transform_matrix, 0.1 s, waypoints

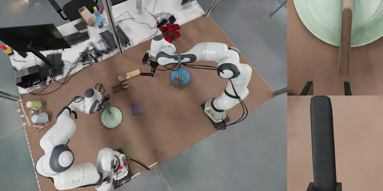R 497 -117 233, -25 17 -95, 66 -69 -30, 26. L 501 376 126, 7 -6 -100, -3 100 -6, 41. Camera 56 210 1343, 26 -14 -96, -46 -89 0
right matrix: 0.706 0.661 -0.254 0.497 0.705 -0.689 0.168 -0.117 -0.064 -0.298 -0.952 0.233; gripper: 0.026
left matrix: -0.997 -0.027 0.065 0.501 -0.031 0.998 -0.061 0.376 -0.064 -0.063 -0.996 0.126; gripper: 0.041

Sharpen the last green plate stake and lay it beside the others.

right matrix: 0.707 0.657 -0.260 0.497 0.704 -0.690 0.171 -0.116 -0.067 -0.304 -0.950 0.234; gripper: 0.000
left matrix: -0.995 0.018 0.101 0.498 0.017 1.000 -0.005 0.393 -0.101 -0.003 -0.995 0.109
